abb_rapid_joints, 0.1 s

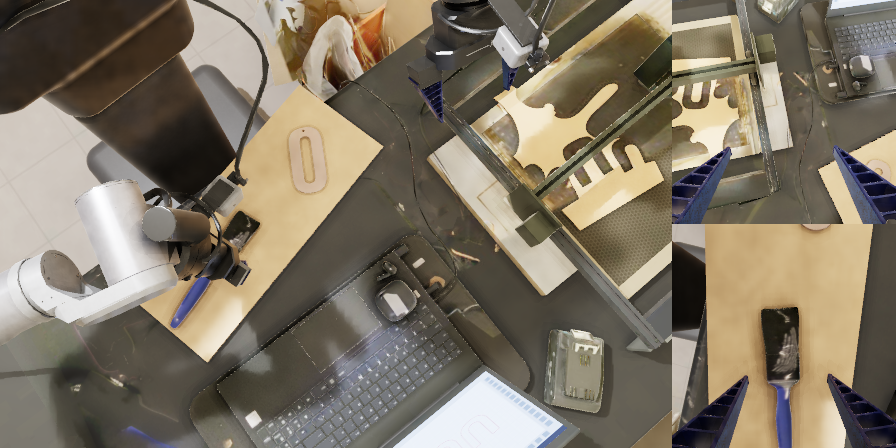R joints -39 -42 52 -122 -53 88 -121, 237 -75 62, -6 25 -97, 97 25 1, 79. L joints -4 37 27 -138 54 101 86, 347 318 222, 56 -16 -81, -24 -97 3, 103. Camera 452 -25 863, -15 14 -98, 66 75 0
T_ROB_R: MoveAbsJ [-39.0,-42.1,52.4,-122.4,-53.2,88.5,-121.5], vmax, fine, tool0;
T_ROB_R: g_MoveTo 79.4;
T_ROB_L: MoveAbsJ [-3.7,37.3,27.0,-137.8,53.6,101.2,86.0], vmax, fine, tool0;
T_ROB_L: g_MoveTo 103.4;

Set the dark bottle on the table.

T_ROB_R: MoveAbsJ [-38.2,-42.3,52.9,-122.1,-52.5,87.7,-121.8], vmax, fine, tool0;
T_ROB_R: g_MoveTo 78.3;
